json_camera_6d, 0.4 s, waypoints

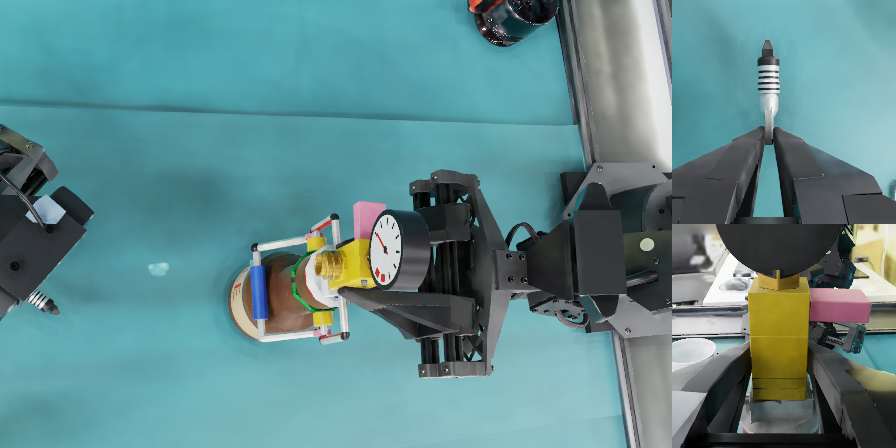R 14 31 535, -88 -8 -46, -3 -97 23, 25. L -263 38 601, 3 51 86, -52 75 -42, 3. Camera 696, 37 -21 -90
{"right": {"position": [0.014, 0.031, 0.535], "rotation": [0.466, -0.213, -0.858, -0.030, -0.974, 0.226], "gripper": 0.025}, "left": {"position": [-0.263, 0.038, 0.601], "rotation": [0.856, 0.433, -0.281, -0.516, 0.746, -0.421], "gripper": 0.003}}

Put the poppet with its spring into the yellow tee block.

{"right": {"position": [0.014, 0.031, 0.535], "rotation": [0.468, -0.212, -0.858, -0.030, -0.974, 0.225], "gripper": 0.000}, "left": {"position": [-0.252, 0.035, 0.598], "rotation": [0.852, 0.429, -0.301, -0.521, 0.752, -0.403], "gripper": 0.000}}
